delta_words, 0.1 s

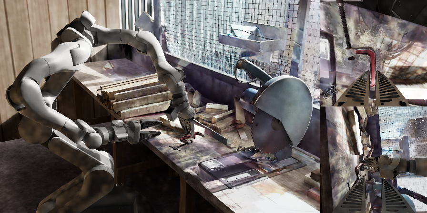R -8 675 1562, 84 10 54, 14 -99 -2, 44. L 149 766 1696, 26 94 23, -68 1 74, 15. Camera 842, 0 34 94, 100 0 0

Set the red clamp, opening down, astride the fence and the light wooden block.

R right 0 tipaway 0 open 1 L left 11 up 2 away 10 tipnear 1 ccw 10 tipleft 1 close 15
